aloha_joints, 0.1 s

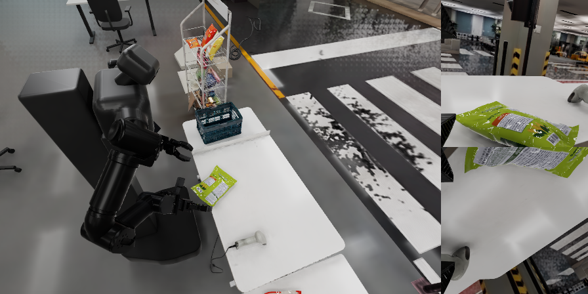R joints 43 -39 31 -117 13 30 -48, 205 -282 118, 86 -22 -47, 27 -58 77, 84. L joints 2 53 -85 -113 -50 38 37, 204 48 170, 78 -59 -21, -27 -1 -96, 80. Camera 103 -732 1139, 22 61 -76, 94 -34 0
[0.028, 0.924, -1.485, -1.966, -0.879, 0.663, 0.648, 0.84, 0.745, -0.681, 0.545, -2.042, 0.228, 0.530, -0.830, 0.88]

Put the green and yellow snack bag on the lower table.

[0.028, 0.924, -1.485, -1.966, -0.879, 0.663, 0.648, 0.84, 0.682, -0.636, 0.672, -1.925, 0.383, 0.564, -0.897, 0.88]
